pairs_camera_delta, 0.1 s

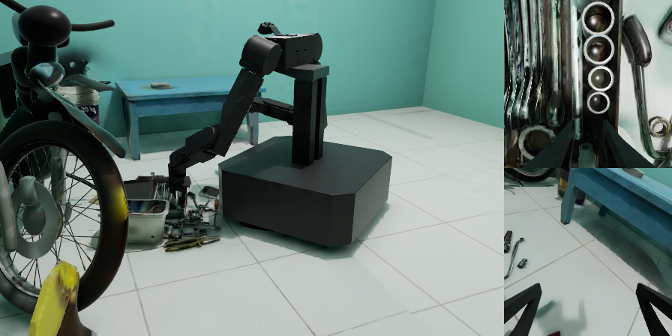R -108 -296 2394, -79 17 60, 42 -57 71, 99. L -333 127 2060, -5 77 64, 99 -3 12, 29. Base. Camera 879, 0 -94 -34

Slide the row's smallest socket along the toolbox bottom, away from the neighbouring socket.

R: position x=+0 y=+0 z=+0 | L: position x=+0 y=+4 z=+2 grip=+1 | base forward=+0 left=+0 turn_left=+0.0
